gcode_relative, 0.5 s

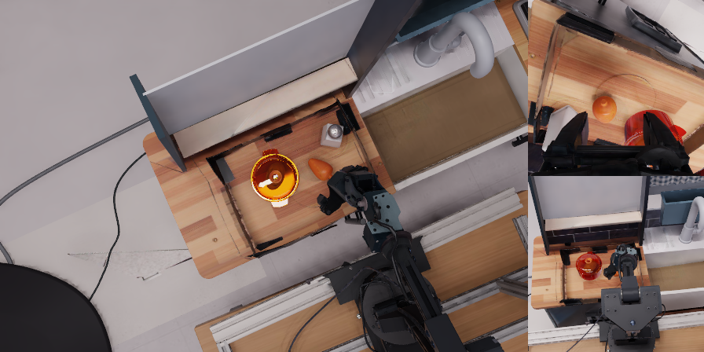R 219 22 78, 26 15 -95, -45 89 2, 52. Camera 222 154 1029, 6 -3 -100, -37 -93 0

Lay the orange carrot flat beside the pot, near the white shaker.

G91 G1 X0.1 Y0.3 Z-0.4 A0.6 B0.3 C-0.1 S52.7
